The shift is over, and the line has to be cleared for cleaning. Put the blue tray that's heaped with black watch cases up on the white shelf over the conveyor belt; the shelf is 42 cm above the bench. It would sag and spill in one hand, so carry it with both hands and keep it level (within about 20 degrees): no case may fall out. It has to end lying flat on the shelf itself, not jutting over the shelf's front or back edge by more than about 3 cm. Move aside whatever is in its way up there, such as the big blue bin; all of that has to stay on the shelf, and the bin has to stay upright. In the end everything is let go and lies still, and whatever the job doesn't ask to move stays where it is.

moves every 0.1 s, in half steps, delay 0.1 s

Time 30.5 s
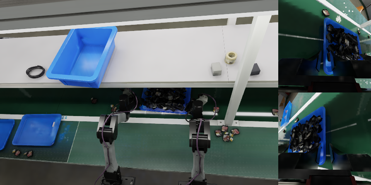C554 R526828444493543590585549483029 L446827462540540582584449484029

R489506513506502499492 L505530489494498499492
R489508511504502500490 L505530487494498497490
R487512511504502500494 L505534485494498497494
R485516509502502500495 L507536485494498497494
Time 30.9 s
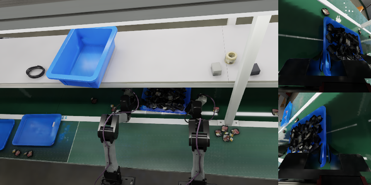C554 R526830445494542591585549483017 L447829462540539583585450483017

R485518509 L510536483494500497500
R487516507 L508534481492500497500
R488516505 L508532481492500497500
R488516503498500502486 L506528481492500497486
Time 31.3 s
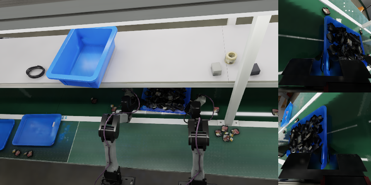C554 R525830446494540591585549484014 L448830462539539583585450484013

R488516501498500502486 L504528482492500497486
R486514501498500502493 L508524479491502495491
R486514501498500502492 L508524479491502495491
R486514501498498502492 L508524479491502495491
R498498496 L498506482491502495491
R509480493 L487488485491502495491
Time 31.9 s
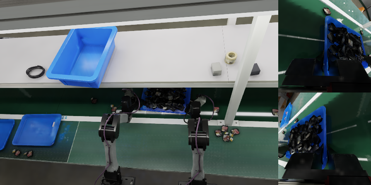C554 R525831446495540591585549483008 L447831463538539584585450484009

R509480493 L487490485492502497491
R503482494 L490490483492502497491
R503482494 L492490483492502497491
R503482494 L492490483492502497491
